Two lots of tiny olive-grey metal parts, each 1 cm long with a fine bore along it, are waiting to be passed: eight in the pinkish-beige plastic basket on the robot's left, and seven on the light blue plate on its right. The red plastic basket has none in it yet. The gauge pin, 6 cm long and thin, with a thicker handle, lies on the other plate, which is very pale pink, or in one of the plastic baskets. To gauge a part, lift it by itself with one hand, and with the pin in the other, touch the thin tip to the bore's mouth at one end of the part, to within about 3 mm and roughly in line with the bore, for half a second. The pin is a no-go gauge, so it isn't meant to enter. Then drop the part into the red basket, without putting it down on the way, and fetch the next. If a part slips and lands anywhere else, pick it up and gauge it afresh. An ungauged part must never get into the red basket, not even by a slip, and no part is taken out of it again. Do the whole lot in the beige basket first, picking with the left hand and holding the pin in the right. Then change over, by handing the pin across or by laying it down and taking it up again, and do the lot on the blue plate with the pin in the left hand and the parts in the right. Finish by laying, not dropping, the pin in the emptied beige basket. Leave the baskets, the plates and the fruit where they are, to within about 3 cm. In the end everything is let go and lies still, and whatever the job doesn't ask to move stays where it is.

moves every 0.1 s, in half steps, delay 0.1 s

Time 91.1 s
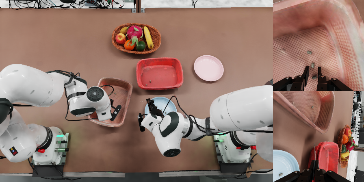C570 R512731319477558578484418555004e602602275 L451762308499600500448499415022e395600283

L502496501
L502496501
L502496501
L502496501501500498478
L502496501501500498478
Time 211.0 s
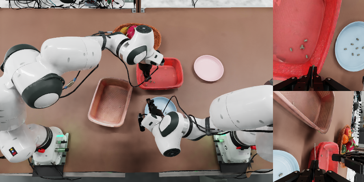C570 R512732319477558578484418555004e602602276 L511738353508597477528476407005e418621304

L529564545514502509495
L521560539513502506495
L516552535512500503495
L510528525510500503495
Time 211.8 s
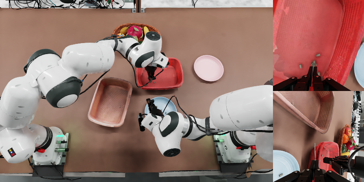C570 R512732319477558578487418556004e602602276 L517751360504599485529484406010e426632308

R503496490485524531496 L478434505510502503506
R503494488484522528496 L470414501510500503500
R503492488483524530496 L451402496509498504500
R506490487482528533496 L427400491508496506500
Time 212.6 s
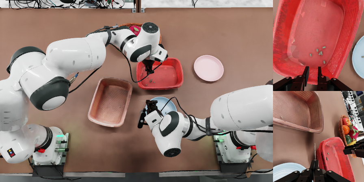C570 R511732317477560577523427564004e603601276 L511734365504600493533492406022e420622303

R512488490477536538496 L380478486500476504500
R513488491476538540496 L381482489501476503500
R513488491476538540496 L383484490502476501500
R512488493476538540496 L384484488502476501500
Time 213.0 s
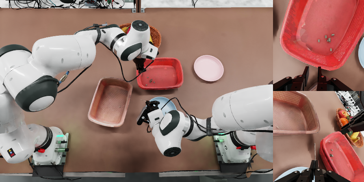C570 R511732316477562575547440564004e604601275 L498732366501600493544494410022e413615300

R512488493477538538496 L386484487502476501500
R511488492477540538496 L386484487502476501500
R511488492477540538496 L386484487502476501500
R506488492475540537496 L386486487504478500500
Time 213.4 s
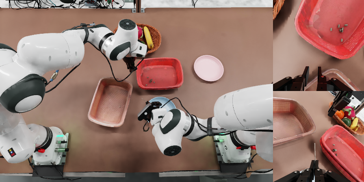C570 R511731315478565573568457559004e606600275 L484732367500600494555495417022e407610297

R503488490474538536496 L388486488504478500500
R486490493467538531496 L388486488503476499500
R469490496463536526496 L389486486503476499500
R448492501460536523496 L388484488503476499500
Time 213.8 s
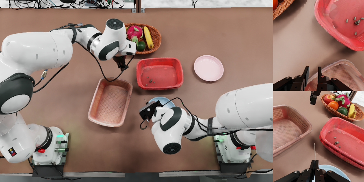C570 R511731314480570569584476549004e607600275 L470731369500600496565497424022e400605295

R433494505458538522496 L389486486503476499500
R423500507459538520496 L392486485504476497500
R417510506458536517496 L392486483504476497500
R412518506458536513496 L392486483504476497500
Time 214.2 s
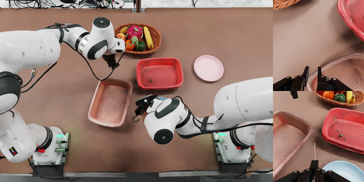C570 R504729314483580558594495534004e606601278 L456731371499600497574499433022e393602292

R411522505457536510496 L392486483504476497500
R410522507457536510496 L395486482504478497500
R406522506459536511496 L395486482504478497500
R407520504460536509496 L398488481504476497500
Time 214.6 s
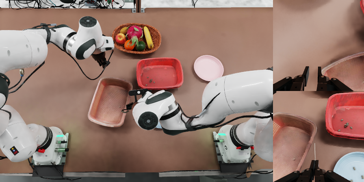C570 R494731316488589545599506515004e599604282 L442730372499600498582500443022e387599290

R408518502461538508496 L398488481504476497500
R409518500460538505496 L426490479504484497500
R411516501462540501496 L454490475502492496500
R411516501461540499496 L477492473
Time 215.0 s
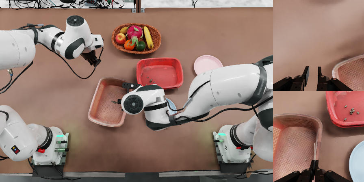C570 R483732317491595531599512492004e592609287 L430729373498600499588501452022e382598287

R411514499461540499496 L490494475
R414518498461542499496 L492494476
R419522498460542496496 L492494476
R426534497462540495496 L493494479
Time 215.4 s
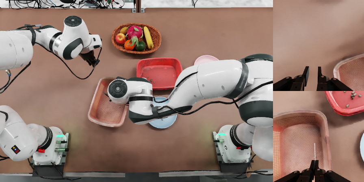C570 R474734318496599517595508471004e583616292 L429729373499600499588501452022e380597286

R429542495466538497496 L494494484
R439562493474528498496 L496494489
R447576490480518499496 L499496497
R463584489485510499496
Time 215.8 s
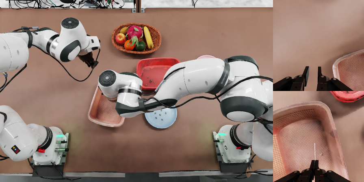C570 R466740319500600506590503456004e576626297 L428728370500600500588500452022e378597284

R471578486488506501496 L500502504
R474556485490506502496 L500504504
R475544488492506503496 L500504504
R476534490494504504496 L500504504
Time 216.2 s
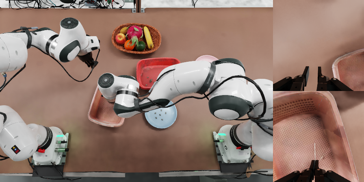C570 R465752319502600502589499454004e571633299 L428728370500600500588500452022e377596283

R478528491496504505496 L500504504
R478528494496504505496 L500504504
R480526495496504505496 L500504504
R479524497496504503496 L500504504
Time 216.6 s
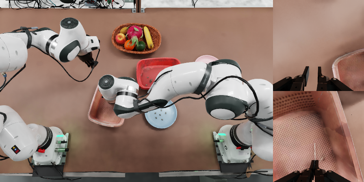C570 R465757318502600501589499454004e570635300 L428728370500600500588500452022e377596283

R479516497 L500504504
R479516497 L502504505
R479518497 L502504505
R481516498 L502502505
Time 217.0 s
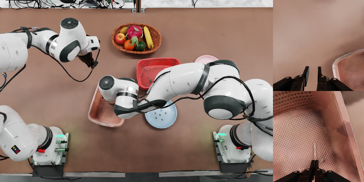C570 R465759318502600501589499454004e569637300 L428728370500600500588500452022e377596283

R481514498 L502500505
R480510499 L503500504
R480508499
R480506499
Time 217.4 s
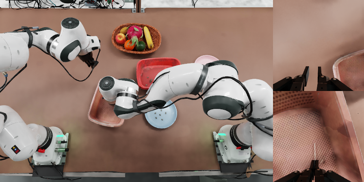C570 R465761318502600501589498454004e569638300 L428728370500600500588500452022e378597284

R481506498
R481506498
R481506498
R481506498
R481504498
R483504498
R487504498
